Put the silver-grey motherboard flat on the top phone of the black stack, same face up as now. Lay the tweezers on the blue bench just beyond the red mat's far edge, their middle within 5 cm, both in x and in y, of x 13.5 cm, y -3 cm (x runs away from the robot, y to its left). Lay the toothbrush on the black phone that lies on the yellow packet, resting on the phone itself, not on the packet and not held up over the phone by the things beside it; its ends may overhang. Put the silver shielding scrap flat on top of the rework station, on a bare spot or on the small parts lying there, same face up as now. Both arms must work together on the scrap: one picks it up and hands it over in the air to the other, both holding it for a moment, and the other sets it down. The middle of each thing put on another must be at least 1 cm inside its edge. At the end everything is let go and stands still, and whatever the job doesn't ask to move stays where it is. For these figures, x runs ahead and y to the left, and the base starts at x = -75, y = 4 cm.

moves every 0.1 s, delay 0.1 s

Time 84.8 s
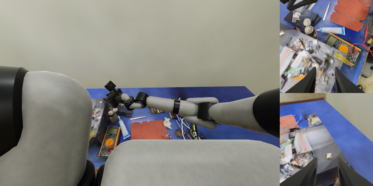C545 R445606348412531535536499593029e566573299 L423593306560574531545501411027e421495237

hold
hold
hold
hold
hold
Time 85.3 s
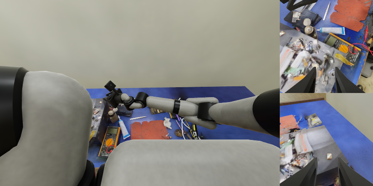C545 R445605348411531535536499593029e566573299 L423593306560574531545501411027e421495237

hold
hold
hold
hold
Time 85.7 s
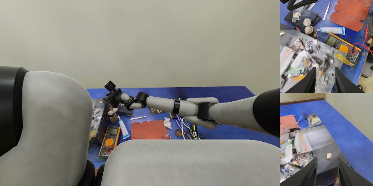C545 R445605348411531535536499593029e566573299 L423593306560574531545501411027e421495237

hold
hold
hold
hold
